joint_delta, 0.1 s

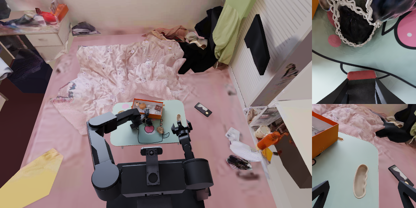R joints 4 11 5 -106 6 2 31, 442 -222 101, 94 1 -34, 12 -95 29, 99. L joints 69 -21 -103 66 71 -13 -66, 490 114 25, 0 7 -100, -91 -42 -3, 31. Camera -150 -9 1304, 54 -3 -84, -7 -100 -1

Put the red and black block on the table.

L494512496484498492501494
